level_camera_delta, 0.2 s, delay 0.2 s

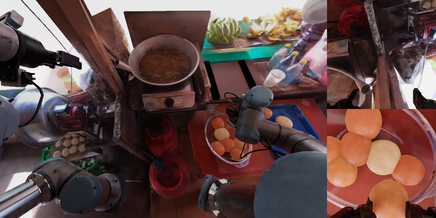R 348 722 288, 13 99 9, -59 0 81, 48. L -334 329 341, 4 87 49, -99 -1 10, 87. Camera 843, -4 89 46, 100 5 0

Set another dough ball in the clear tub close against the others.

R492500501501505499501 L500500500500500500501
